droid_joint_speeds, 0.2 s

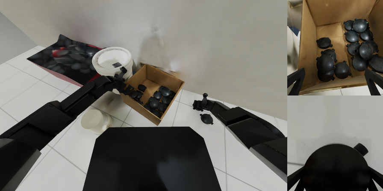R joints -25 31 30 -24 -50 5 31, 521 -491 31, 30 -10 -95, -28 -96 1, 89. L joints 27 -39 -45 99 47 -6 -46, 565 135 321, 49 -52 -70, -72 -70 1, 99. Torso joints 329. Base. Camera 220 25 755, 51 1 -86, -1 -100 -1

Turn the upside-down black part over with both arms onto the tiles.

[-0.01, 0.00, 0.00, 0.01, 0.01, 0.00, 0.00, 0.52, 0.02, -0.02, -0.01, 0.00, -0.01, 0.00, 0.00, 0.00, 0.000, 0.000, 0.000, 0.00]
